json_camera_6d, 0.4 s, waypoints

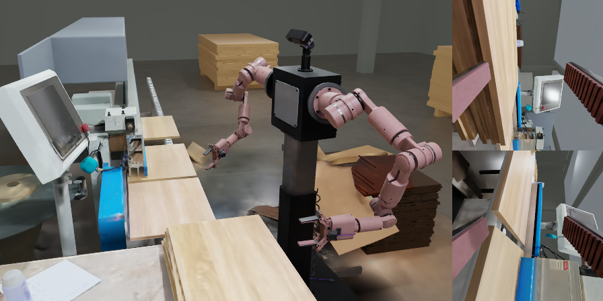R -107 61 2230, -53 45 -72, -10 -87 -48, 80. L 240 271 1418, -98 8 -21, 0 -94 -35, 80. Camera 923, 0 -94 -34
{"right": {"position": [-0.107, 0.061, 2.230], "rotation": [0.845, 0.182, -0.503, -0.097, -0.873, -0.479], "gripper": 0.080}, "left": {"position": [0.240, 0.271, 1.418], "rotation": [0.222, 0.342, -0.913, 0.002, -0.937, -0.350], "gripper": 0.080}}

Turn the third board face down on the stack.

{"done": true}
